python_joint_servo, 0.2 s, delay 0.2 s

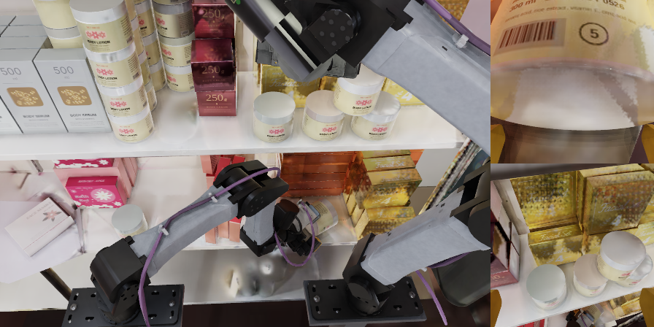R joints 55 71 93 -77 58 50, 246 -108 285, 87 -23 -43, -25 -97 1, 92. L joints -51 182 89 57 5 7, 325 -195 -373, 45 -68 -58, -85 -52 -5, 92. Camera -245 8 567, 67 -2 -75, -4 -100 0
right.servo_j([0.960, 1.238, 1.628, -1.342, 1.009, 0.866])
right.gripper.move(0.092)
left.servo_j([-0.884, 3.170, 1.553, 0.996, 0.084, 0.119])
left.gripper.move(0.092)

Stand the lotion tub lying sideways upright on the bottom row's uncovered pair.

right.gripper.move(0.093)
left.servo_j([-0.880, 3.134, 1.531, 1.015, 0.100, 0.115])
left.gripper.move(0.093)
